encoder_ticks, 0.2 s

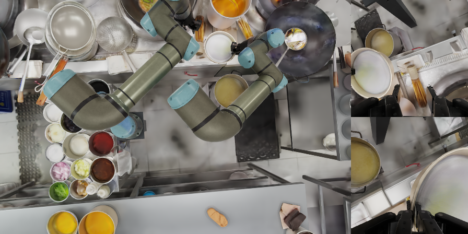R joints 36 -102 128 -107 -75 -28, 358 -369 307, 13 28 -95, 41 86 31, 6. L joints 43 -88 96 -109 -102 -27, 430 -119 461, -2 -26 -97, 36 90 -25, 44. Camera -13 9 1470, 4 -4 -100, -6 -100 4
2460,885,3499,827,1198,1725,6,2532,1044,3138,813,892,1744,44

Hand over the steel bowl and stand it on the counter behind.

2464,884,3494,835,1196,1719,0,2506,1137,3097,783,854,1742,40
